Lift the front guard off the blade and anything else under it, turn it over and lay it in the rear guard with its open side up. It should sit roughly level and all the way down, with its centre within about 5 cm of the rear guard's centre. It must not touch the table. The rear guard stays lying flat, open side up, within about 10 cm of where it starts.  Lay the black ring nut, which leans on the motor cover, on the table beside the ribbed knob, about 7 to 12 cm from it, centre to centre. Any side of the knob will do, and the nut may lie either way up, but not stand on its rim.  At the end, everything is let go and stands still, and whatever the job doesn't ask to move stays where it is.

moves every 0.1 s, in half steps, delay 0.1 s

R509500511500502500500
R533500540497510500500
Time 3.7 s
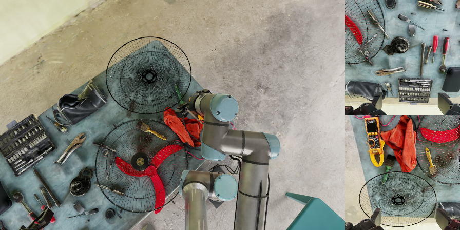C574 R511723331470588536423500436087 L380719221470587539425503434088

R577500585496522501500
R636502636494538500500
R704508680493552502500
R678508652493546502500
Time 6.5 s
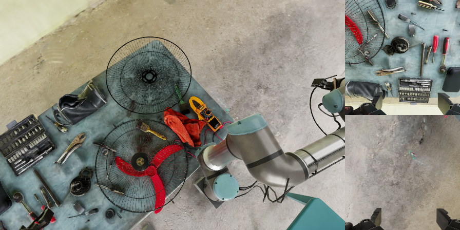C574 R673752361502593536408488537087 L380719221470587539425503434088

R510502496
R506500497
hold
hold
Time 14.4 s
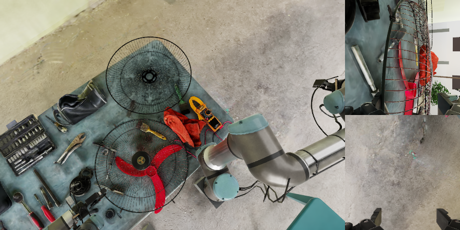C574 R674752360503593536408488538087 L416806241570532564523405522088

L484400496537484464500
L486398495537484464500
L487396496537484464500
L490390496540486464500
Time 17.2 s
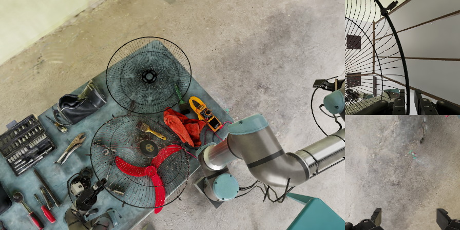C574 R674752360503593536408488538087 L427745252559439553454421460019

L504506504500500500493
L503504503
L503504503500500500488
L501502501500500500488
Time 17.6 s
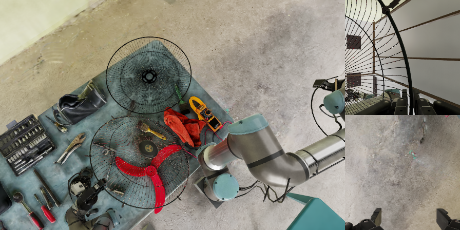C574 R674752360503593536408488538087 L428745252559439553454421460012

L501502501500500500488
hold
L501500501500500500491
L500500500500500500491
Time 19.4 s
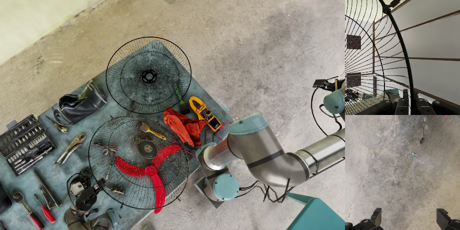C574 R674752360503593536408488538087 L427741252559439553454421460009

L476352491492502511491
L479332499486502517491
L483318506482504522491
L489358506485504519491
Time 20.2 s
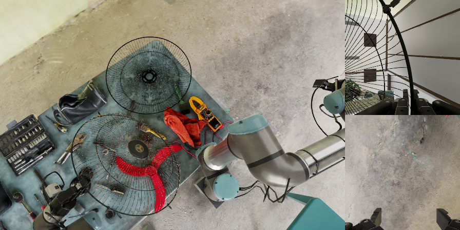C574 R674752360503593536408488538087 L424706254570456557466410472009

L509340528463512547491
L508348524461510552491
L506368517460508553491
L504386513460506556491
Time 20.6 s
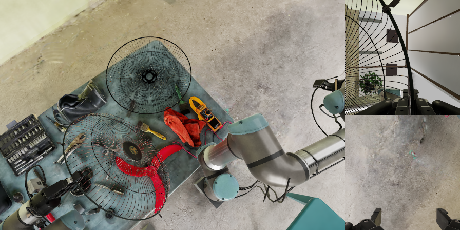C574 R674752360503593536408488538087 L425689257578477558481403486009

L504408513460506556491
L503426514460508556491
L505446518463512556491
L506462523464516554491
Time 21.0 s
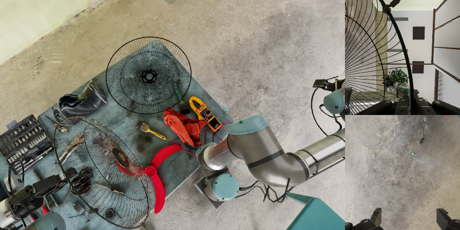C574 R674752360503593536408488538087 L425676260582508556507400505009

L508478524467522554492
L512490525467526554492
L512500525470530554492
L513506527473532554492
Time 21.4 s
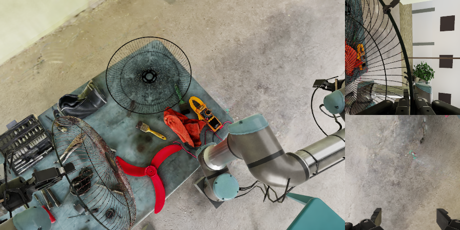C574 R674752360503593536408488538087 L426673263582534546530406517008

L513512527476534554493
L513514527476534554493
L513518527478536554493
L515520525481538554492
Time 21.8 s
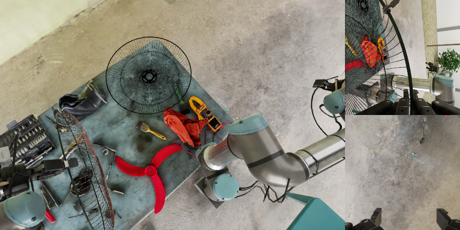C574 R674752360503593536408488538087 L428674265578554532550416520008

L515524525484540554493
L515526525487540554493
L515526525490542554493
L516528524491542553493
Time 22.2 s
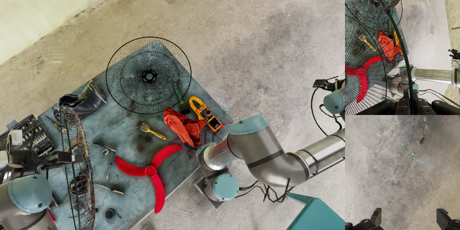C574 R674752360503593536408488538087 L430676268567572516570431516008

L515528522494544552493
L515530522495544551493
L515530522498546551493
L515532522500546552492
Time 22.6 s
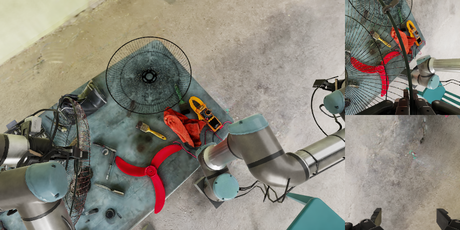C574 R674752360503593536408488538087 L432680271550587502587450502008

L515532522504548551492
L515532522505546549492
L512524517505536538492
L510524518506534534492
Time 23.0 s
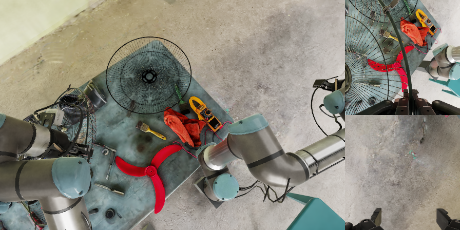C574 R674752360503593536408488538087 L434683273533594496593467487008

L510522515508532532492
L509520514508532530492
L510520513509532528492
L510518513509530528492
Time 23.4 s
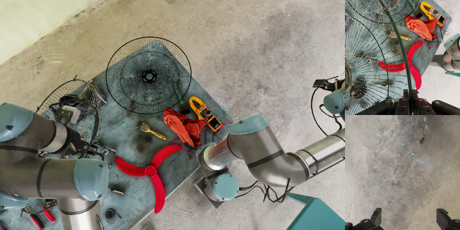C574 R674752360503593536408488538087 L435686275519598495594480473008

L509518511509528525492
L509516511509526522492
L507514510509524520492
L507512510507522518492
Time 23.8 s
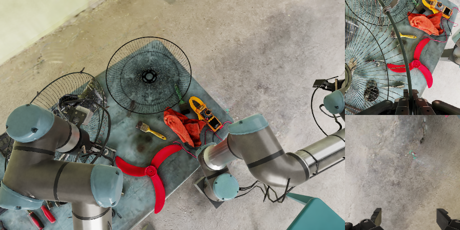C574 R674752360503593536408488538087 L436688276508600497592491462008

L506512508509520517492
L506512508507518515492
L504510507506516514492
L504510507507516513492
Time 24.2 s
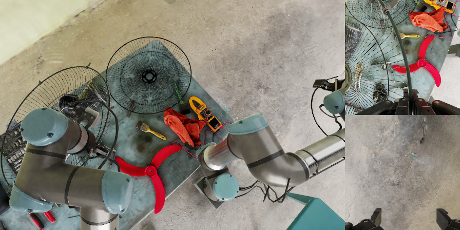C574 R674752360503593536408488538087 L437689277501600500589499454008

L503508506506514511492
L503506506504512510492
L503506506506512508492
L503506506506510508491
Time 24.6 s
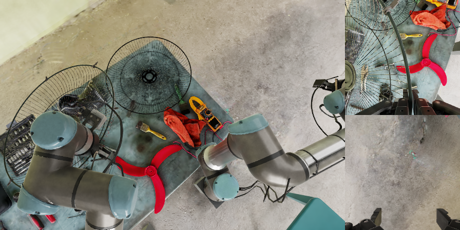C574 R674752360503593536408488538087 L437690277497600502586504449010

L503506506506512508490
L503506506506512508490
L503506506506512508490
L503506506504510507490
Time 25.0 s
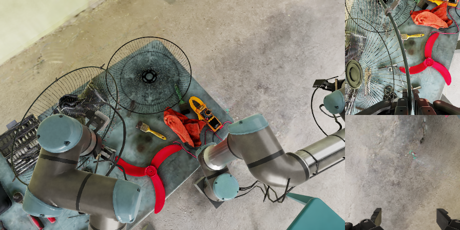C574 R674752360503593536408488538087 L438691278494600505583508445011

L503506506504510507490
L503506506504510507490
L503506506504510507490
L503506506504508507490
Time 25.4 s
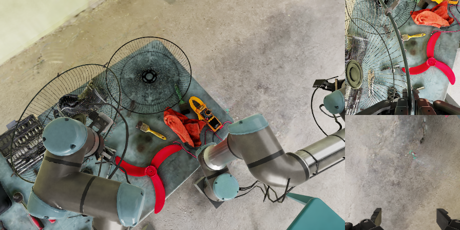C574 R674752360503593536408488538087 L438692278491599507581511442011

L501504504503506506490
L500502503501504504490
hold
hold
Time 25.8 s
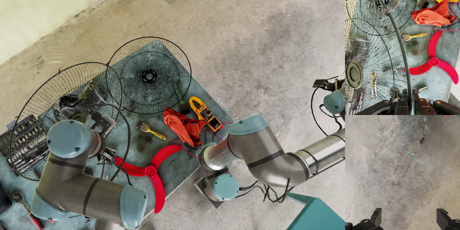C574 R674752360503593536408488538087 L438692279490599508579513441011

hold
hold
hold
hold
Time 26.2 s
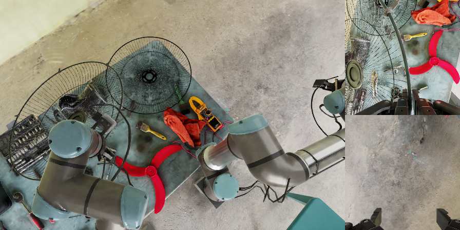C574 R674752360503593536408488538087 L438692279489599508579514440011

hold
L503504506
L506514523503504500490
L514528546504508501490
L521550576506512503490
L529572606507518504490
L539594632510522504490
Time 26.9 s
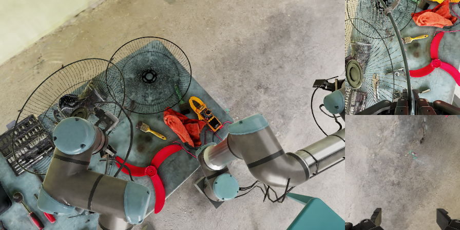C574 R674752360503593536408488538087 L440696285489599511577516438011

L548618655511526505490
L556640670514530505490
L562660681516534507490
L566678685517536508490
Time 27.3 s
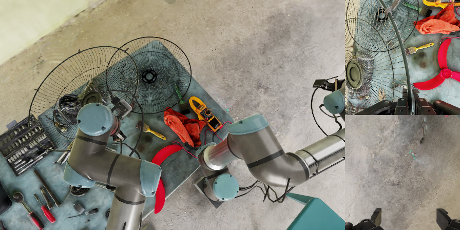C574 R674752360503593536408488538087 L445708301488598516570520431011

L552642642513530507490
L554652638514530508490
L556664635514532511490
L562686637516536512490
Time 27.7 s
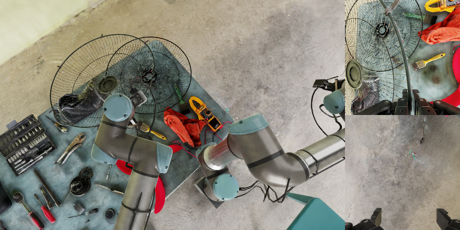C574 R674752360503593536408488538087 L452726320488596524559527424011

L565706637517538514490
L566716627520540514490
L564720612520540514490
L560716594519538515490
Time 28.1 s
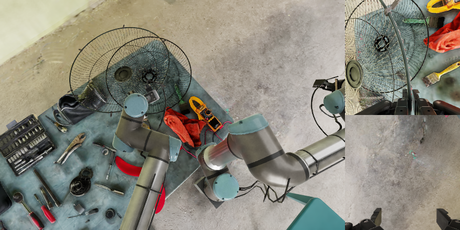C574 R674752360503593536408488538087 L459749337487593533545535418011

L554706577519536515490
L546694559519534515490
L540678544517532514490
L535660530514528514490
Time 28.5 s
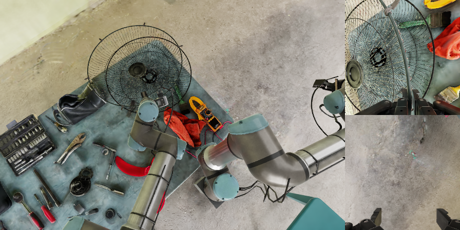C574 R674752360503593536408488538087 L467777348488589544528545415011

L529640519513524512490
L523618511512520511490
L517594505509516508490
L510568501506512506490
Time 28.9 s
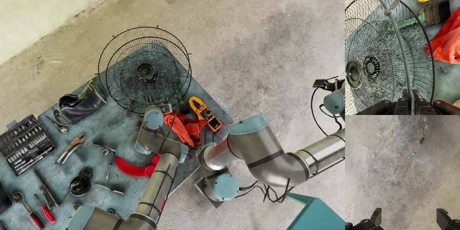C574 R674752360503593536408488538087 L470791350488586549519551416011

L506544500504508504490
L504526499
L501514499
L501508499
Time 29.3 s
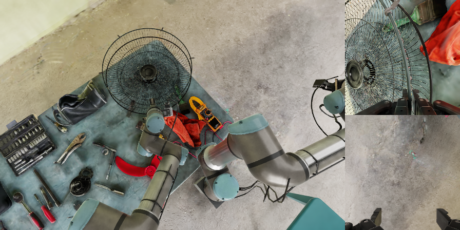C574 R674752360503593536408488538087 L471797350488585551514553416011

L500506500
L500504500
hold
hold
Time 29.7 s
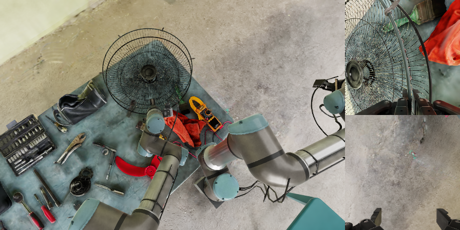C574 R674752360503593536408488538087 L471798350488585552514553416011

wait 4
L500508500
L500514500
L500520500
L500524500
L500524500
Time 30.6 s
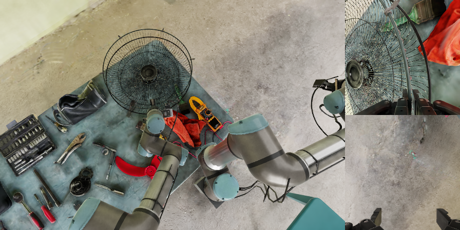C574 R674752360503593536408488538087 L471800350488585552514553416011

L500522500
L501522499
L501520499
L501518499
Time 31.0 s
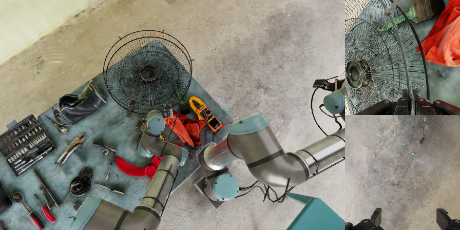C574 R674752360503593536408488538087 L471803350488585552514553416011

L500516500
L500514500
L500512500
L500512500
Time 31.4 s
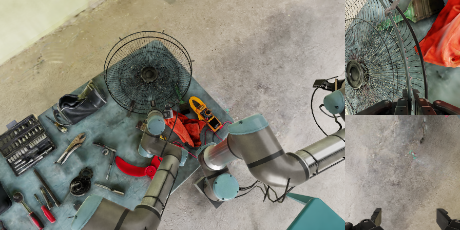C574 R674752360503593536408488538087 L471804350488585552513553416011

L500510500
L500510500
L500508500
L500508500
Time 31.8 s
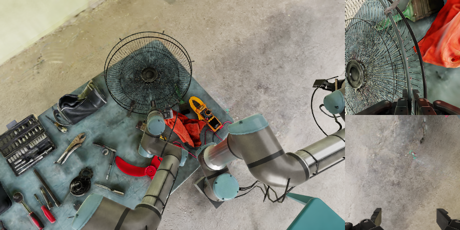C574 R674752360503593536408488538087 L471806350488585552513553416011

L500508500
L500508500
L500508500
L500508500
